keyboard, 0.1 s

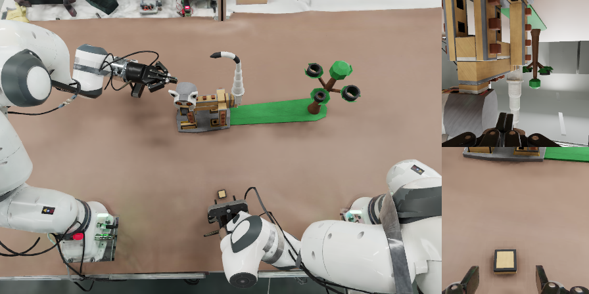R 7 984 151, -12 72 68, 98 -3 21, 63. L -184 829 577, 98 0 -21, 21 1 98, 1. Camera 1032, -1 94 35, 100 1 0

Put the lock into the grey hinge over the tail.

R> a1 f2 w2 L> x1
